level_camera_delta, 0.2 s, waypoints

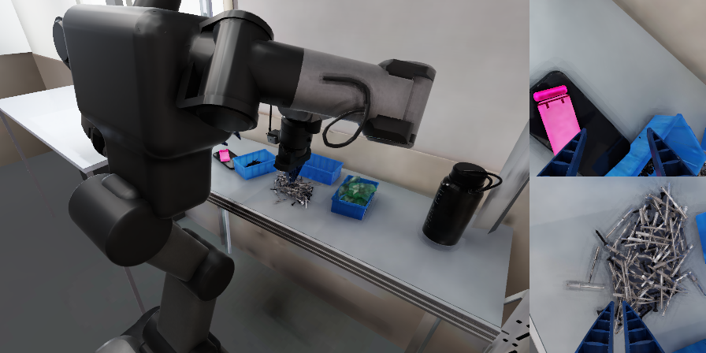R 86 473 731, -3 98 21, 77 -11 63, 8. L -123 456 982, 47 79 40, 88 -47 -9, 56. Camera 544, 0 53 85, 100 0 0

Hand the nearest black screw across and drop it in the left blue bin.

R498502469509536507506 L500500500500500500501
